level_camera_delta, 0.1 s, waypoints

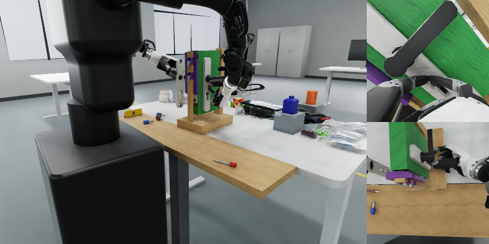R 105 167 999, -71 1 71, 50 71 50, 0, tips -3 126 200, -3 147 204, -13 120 143, -34 125 145, -52 130 146. L -21 107 1111, 57 49 -65, 73 5 68, 38, tips 11 107 207, 12 165 213, 20 120 144, 41 126 145, 59 131 145. Camera 348, 0 30 95, 100 1 0

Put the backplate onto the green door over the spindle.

R500501500500500500500 L506497501502499499462t500500500i500500500m500500500
